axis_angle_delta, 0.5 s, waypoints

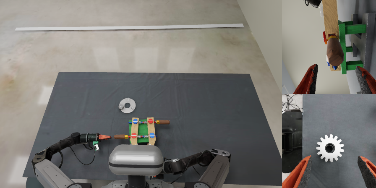R 142 -88 81, 3 50 -87, 100 -6 0, 59. L 346 207 109, 1 -100 0, 13 0 -99, 49. Camera 52 -24 1212, 50 1 -87, -1 -100 -2

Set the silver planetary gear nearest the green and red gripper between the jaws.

right position: -0.5 2.3 -3.3; rotation: 0.37 0.43 -0.82 0.5; gripper: 5.8
left position: 0.2 -4.3 0.0; rotation: -0.64 -0.31 -0.70 0.7; gripper: 5.0
